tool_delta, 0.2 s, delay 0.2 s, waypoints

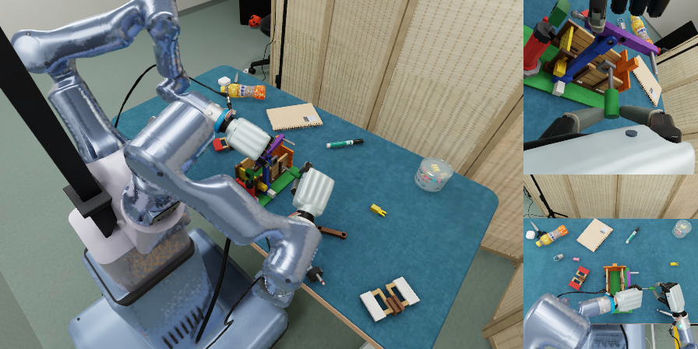R 101 609 557, -28 45 85, 48 -70 53, 15, tips -6 77 131, -4 117 139, -12 86 85, -30 85 81, -49 91 78. L -6 604 613, 33 91 25, 73 -8 -68, 13, tips -8 76 132, -6 115 139, 5 86 86, 23 87 81, 41 93 79. Camera 780, 0 73 68, 100 0 0

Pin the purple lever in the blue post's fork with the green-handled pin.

R499500500500500500485t500499500i500499500m500500500 L496499509500500500487t500500500i500500500r500500500
